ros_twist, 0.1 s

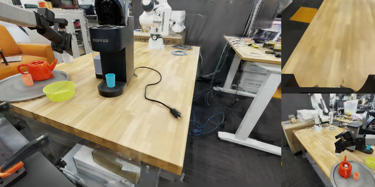R 583 355 103, 74 33 -59, 41 -91 0, 43. Camera 130 -445 323, 73 46 -51, 54 -84 2

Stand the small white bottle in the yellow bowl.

twist: {linear: {x: -0.001, y: -0.021, z: 0.015}, angular: {x: 0.00, y: 0.00, z: 0.00}}
gripper: {position: 0.037}
